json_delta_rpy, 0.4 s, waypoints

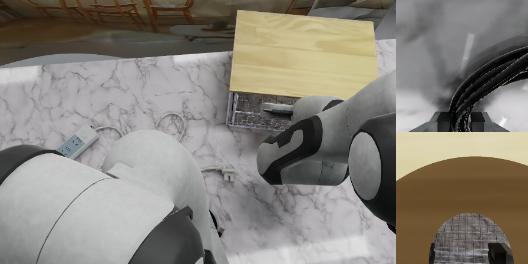R 549 -249 107, 53 -3 -85, -16 -99 -7, 50. L 254 27 17, 12 -44 -89, 96 27 0, 17. Camera 87 40 960, 45 -4 -89, -9 -100 0

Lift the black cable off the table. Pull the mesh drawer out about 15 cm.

{"right": {"position": {"x": -52.6, "y": 9.6, "z": -5.3}, "rotation": {"roll": 1.2, "pitch": 16.3, "yaw": -0.4}}, "left": {"position": {"x": -1.0, "y": -0.1, "z": 6.4}, "rotation": {"roll": 0.0, "pitch": -0.1, "yaw": 0.0}, "grip": 0.00}}
